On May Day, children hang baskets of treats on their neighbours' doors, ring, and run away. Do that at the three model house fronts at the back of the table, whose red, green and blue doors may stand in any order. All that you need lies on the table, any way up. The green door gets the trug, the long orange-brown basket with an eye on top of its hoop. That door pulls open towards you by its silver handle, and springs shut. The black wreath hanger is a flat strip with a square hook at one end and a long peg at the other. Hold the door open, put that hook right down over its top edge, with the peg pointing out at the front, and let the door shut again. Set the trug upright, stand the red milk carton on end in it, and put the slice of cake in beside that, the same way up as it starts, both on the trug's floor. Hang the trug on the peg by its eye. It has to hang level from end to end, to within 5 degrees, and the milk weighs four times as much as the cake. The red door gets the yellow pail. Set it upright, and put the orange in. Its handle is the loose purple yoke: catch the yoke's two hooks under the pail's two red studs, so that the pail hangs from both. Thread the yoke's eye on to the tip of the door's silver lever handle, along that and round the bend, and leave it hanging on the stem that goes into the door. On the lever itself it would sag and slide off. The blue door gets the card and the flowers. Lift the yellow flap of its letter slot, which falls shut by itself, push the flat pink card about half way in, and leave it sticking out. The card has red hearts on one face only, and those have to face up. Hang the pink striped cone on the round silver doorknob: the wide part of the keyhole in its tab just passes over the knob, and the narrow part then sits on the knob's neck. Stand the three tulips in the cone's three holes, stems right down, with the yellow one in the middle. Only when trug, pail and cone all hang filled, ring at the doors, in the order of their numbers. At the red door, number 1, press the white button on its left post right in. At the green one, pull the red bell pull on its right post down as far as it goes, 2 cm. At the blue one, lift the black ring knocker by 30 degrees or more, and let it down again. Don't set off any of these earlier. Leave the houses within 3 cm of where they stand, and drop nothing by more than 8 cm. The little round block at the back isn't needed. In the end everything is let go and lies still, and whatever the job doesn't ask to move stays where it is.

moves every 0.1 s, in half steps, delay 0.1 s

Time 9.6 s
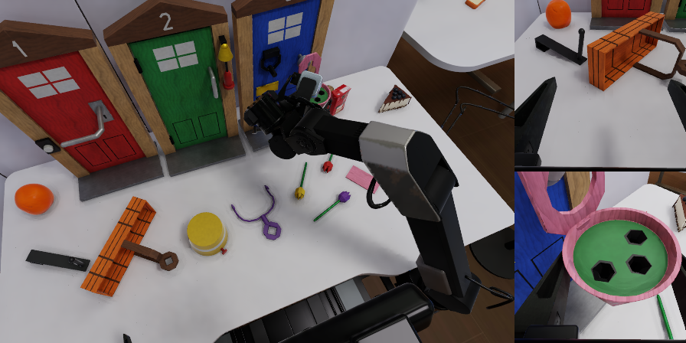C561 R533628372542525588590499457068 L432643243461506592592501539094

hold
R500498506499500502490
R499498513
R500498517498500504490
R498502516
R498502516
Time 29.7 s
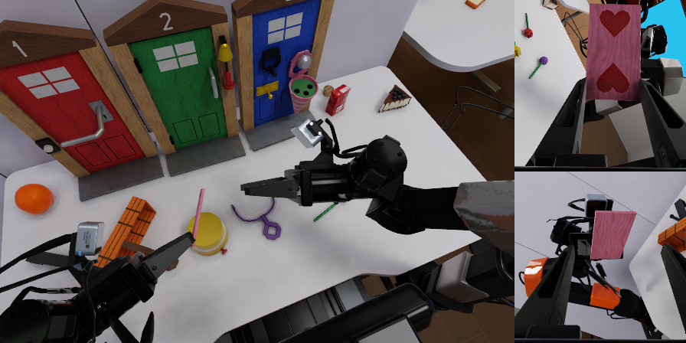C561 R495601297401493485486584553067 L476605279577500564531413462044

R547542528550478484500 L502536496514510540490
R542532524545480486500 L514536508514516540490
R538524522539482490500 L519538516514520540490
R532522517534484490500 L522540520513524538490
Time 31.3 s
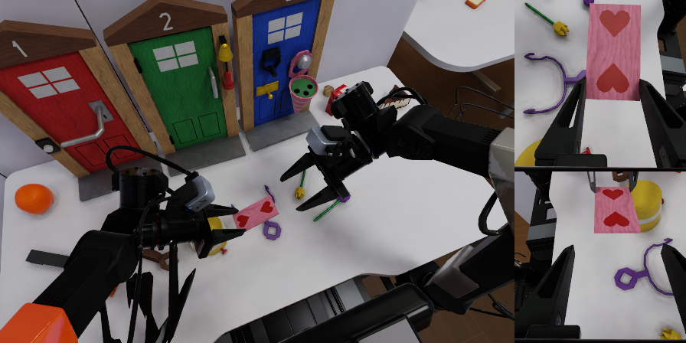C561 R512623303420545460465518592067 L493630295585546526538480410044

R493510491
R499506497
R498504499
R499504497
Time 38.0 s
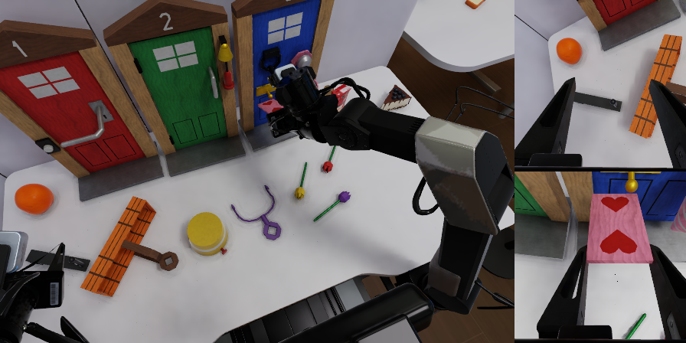C561 R509632362468565569590498544044 L419604276468551580591539511062

hold
hold
hold
R495500511497502501490
R491502522495504502490
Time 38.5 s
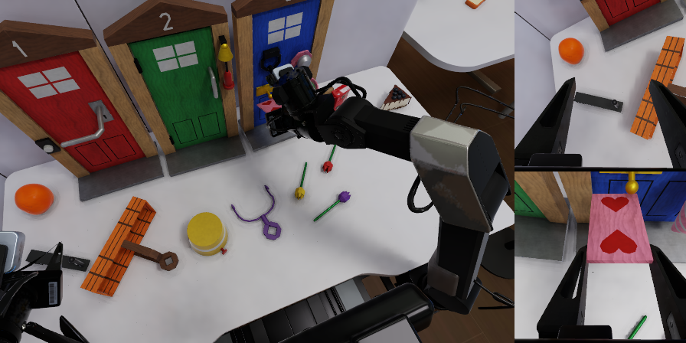C561 R509632362468565569590498543044 L419604276468551580591539511062

R493498523
R500498517
R507490509
R514484503501500498490
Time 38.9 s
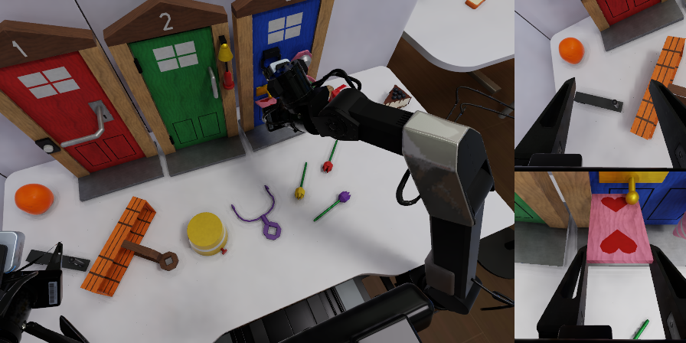C561 R508632365469567567591499542044 L419604276468551580591539512062

R519484508
R518484514503500503490
R519484516
R520482519
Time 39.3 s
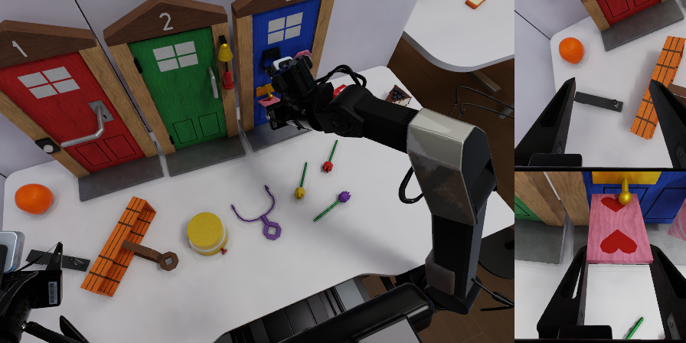C561 R511631366469568567590499543044 L419604276468551580591539512062

R521484517
R522484515
R515494506517502507490
R508500501531502513490
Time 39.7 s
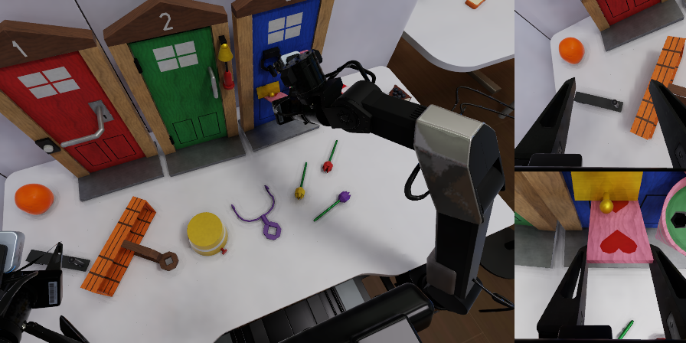C561 R513630368468566568591499543044 L419604276468551580591539512062

R507504494537500515490
R505500487536500517490
R505506487534500518490
R504510491533500515490
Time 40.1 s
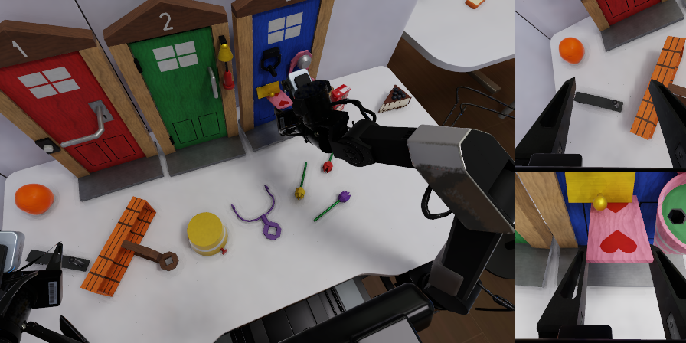C561 R514634368464546581591498541044 L419604276468551580591539512062

R501510492529500514490
R499510491527500513490
R495514485517498507490
R492518482506500500490
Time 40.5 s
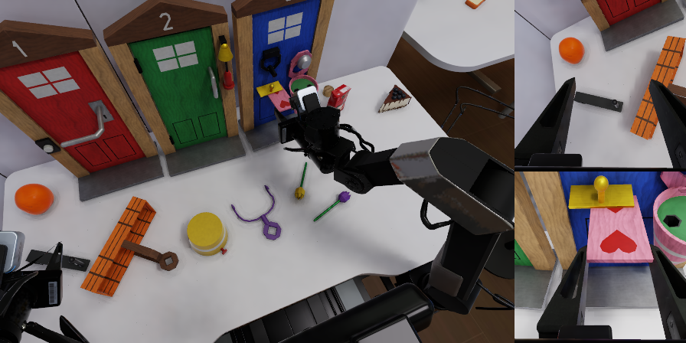C561 R514633367460524589591500541044 L419604276468551580591539512062

R490508481504500500490
R490500483506498502490
R495502487
R496502498
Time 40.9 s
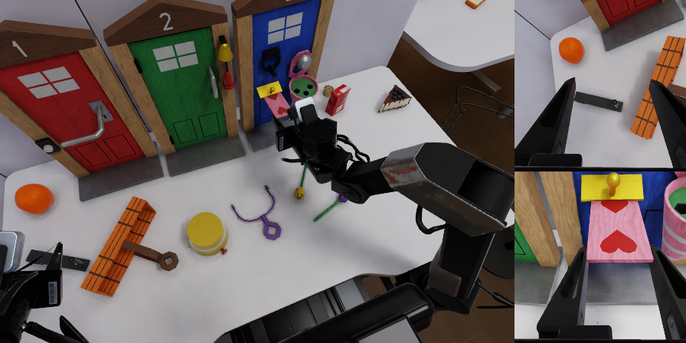C561 R513634364460520589591500541044 L419604276468551580591539512062

R494500509
R495500513
R497500512
R501500507
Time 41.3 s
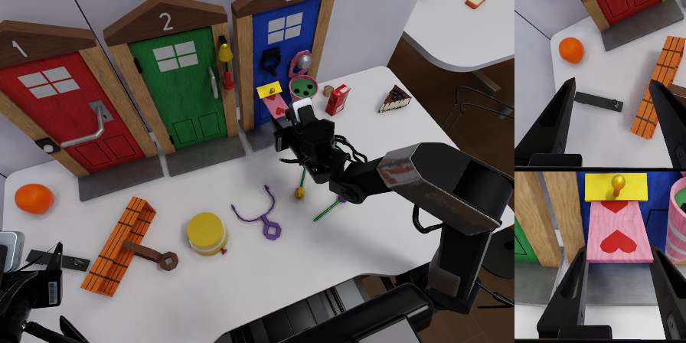C561 R512635364460520589591499541044 L419604276468551580591539512062

R502500505
hold
hold
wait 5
R498500504503500503490
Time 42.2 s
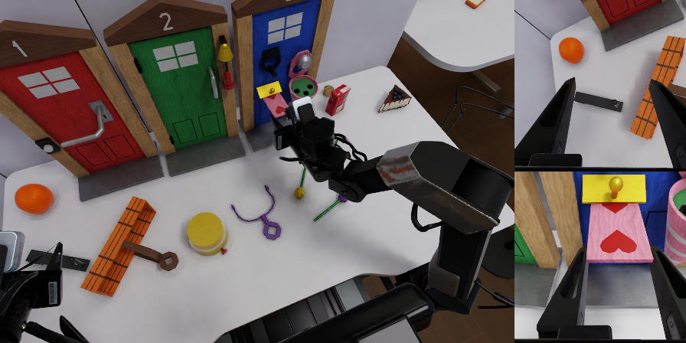C561 R512635365460520589591499541044 L419604276468551580591539512062

R497502507507500505490
R494502510507500505490
R493504512503500503490
R497504507
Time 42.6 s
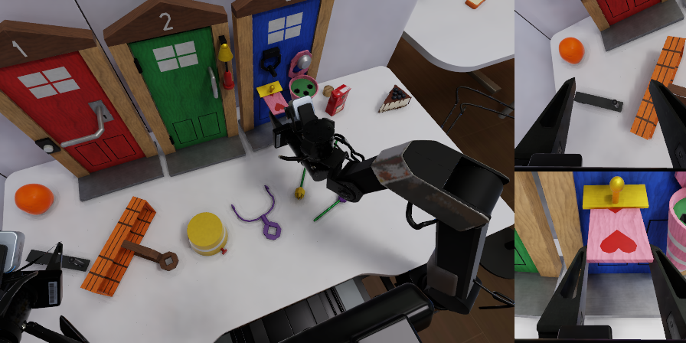C561 R511634367459516590591500541044 L419604276468551580591539512062

R497502507
R496502509
R497502507
R498500504
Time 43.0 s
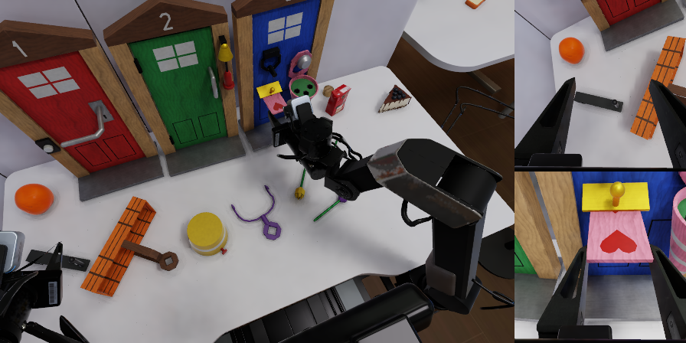C561 R510635368459516590591500541044 L419604276468551580591539512062

hold
hold
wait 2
R495500511
R491500522
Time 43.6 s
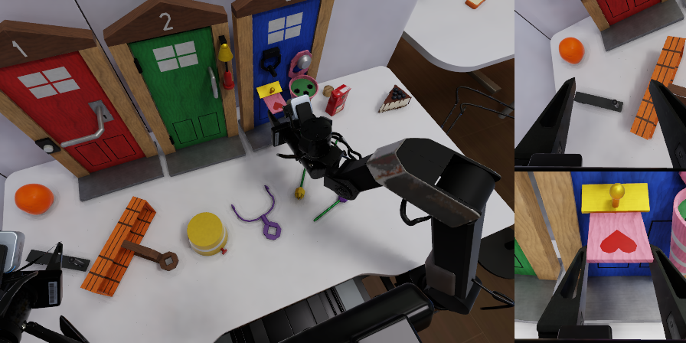C561 R510635369459515590591501541044 L419604276468551580591539512062

R493502517
R493502517
R493502517
R492502519
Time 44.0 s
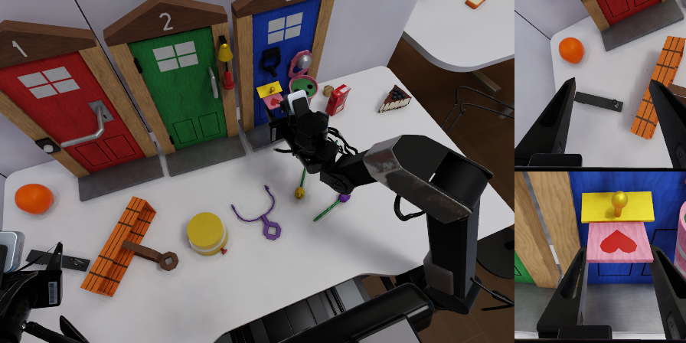C561 R508635372459515590591501541044 L419604276468551580591539512062

R497502512
R496502509
R495500511
R494500515
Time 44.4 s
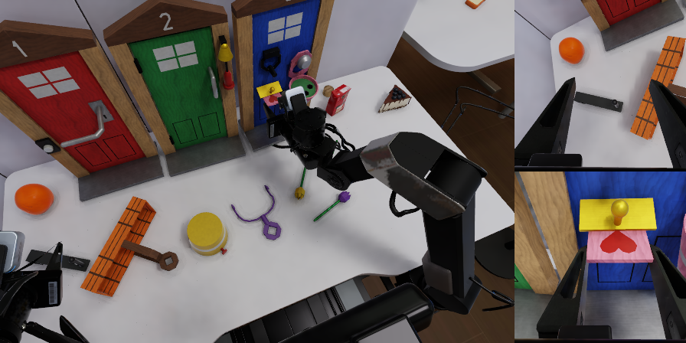C561 R507635375459515590591501541044 L419604276468551580591539512062

R494502515
R496502509
R498502504
hold
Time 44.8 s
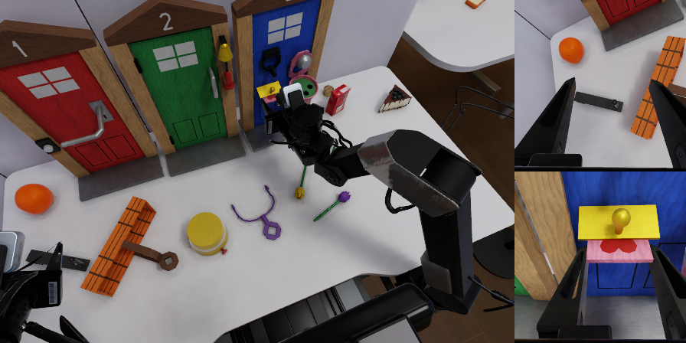C561 R506635376459515590591501541044 L419604276468551580591539512062

hold
hold
R500500500498500499515
R500500500500500500515
R500498500500500500513
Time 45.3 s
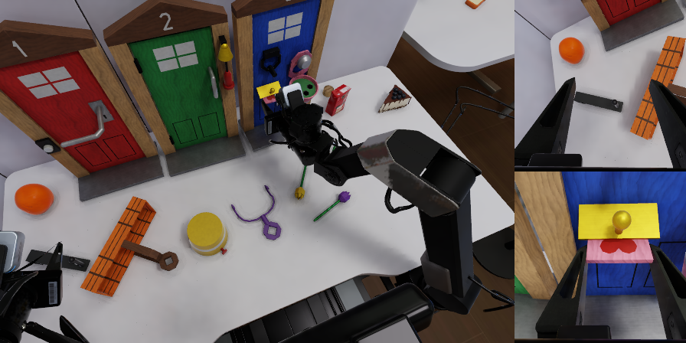C561 R506635376459516590591500541056 L419604276468551580591539512062

hold
hold
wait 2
R508496480
R516490461501500503500
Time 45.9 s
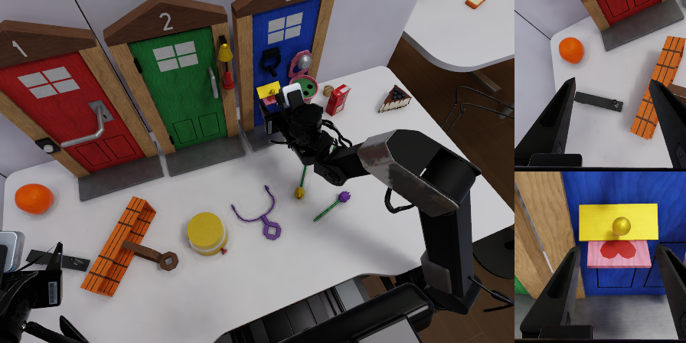C561 R507635376459516590591500541057 L419604276468551580591539512062

R517484442501496503536
R513480432499494502536
R494488420497484497523
R475492412496474494505
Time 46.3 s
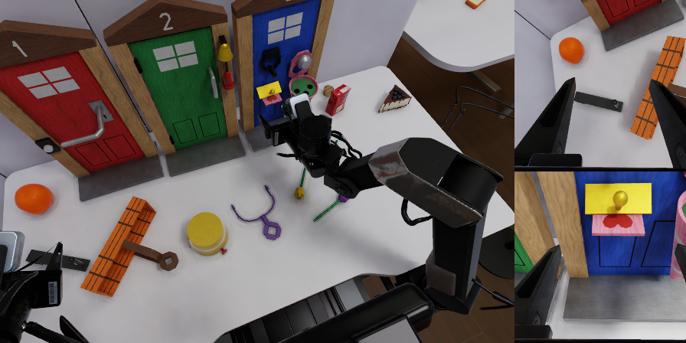C561 R510635367457518589590500543091 L419604276468551580591539512062

R457498394493464491500
R448502384490458487500
R443498375490454487500
R441494374492454488500
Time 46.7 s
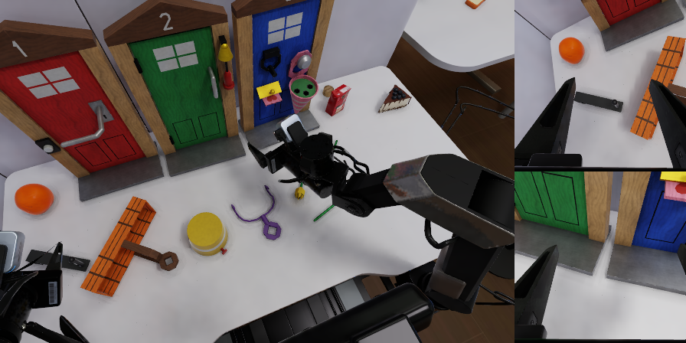C561 R500637344437528572574497567093 L419604276468551580591539512062

R442496373492454488500
R442500373491454490500
R445508380491458490500
R448518388492460488500
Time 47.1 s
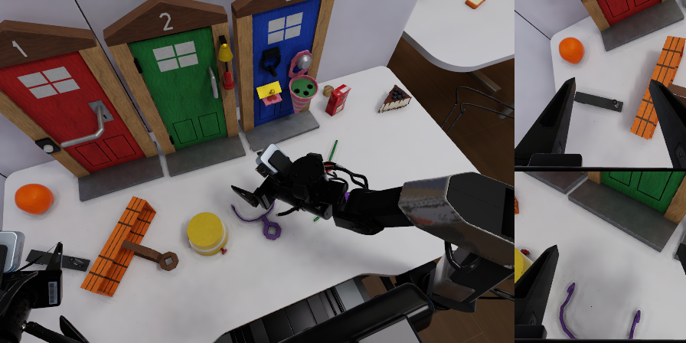C561 R491638324423538551553496584093 L419604276468551580591539512062

R453540397492464488500
R459556405493466491500
R465566421494472489500
R471566434494476489500
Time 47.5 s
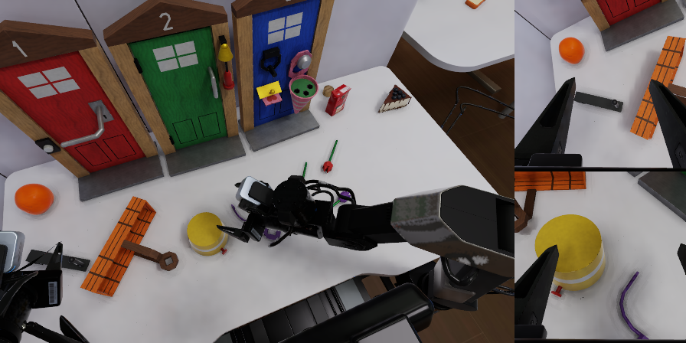C561 R482644305415544529532498595093 L419604276468551580591539512062

R475550449495482491500
R479534461497486497500
R488518478499492497500
R494508489
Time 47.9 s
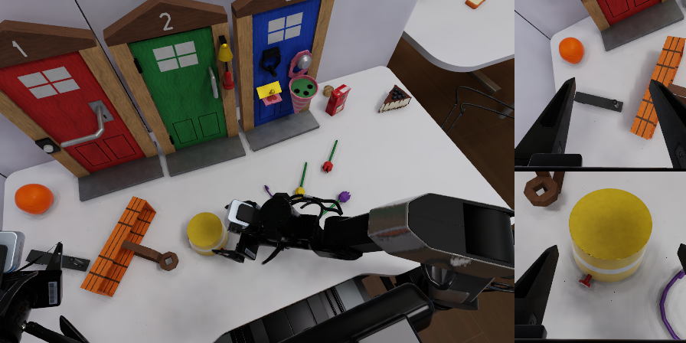C561 R478652297415549519521500598093 L419604276468551580591539512062

R498502495
R498502495
R498502495
R500502496
R500502496
